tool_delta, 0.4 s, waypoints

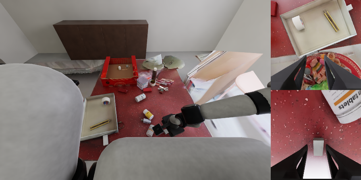R 191 557 212, -1 100 -2, -36 1 93, 47. L -350 438 357, 42 91 -7, -17 0 -99, 45. Base. Camera 575, 0 72 69, 100 0 0

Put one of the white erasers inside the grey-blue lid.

R500501501500499501453 L500500500500500500501 B500500500
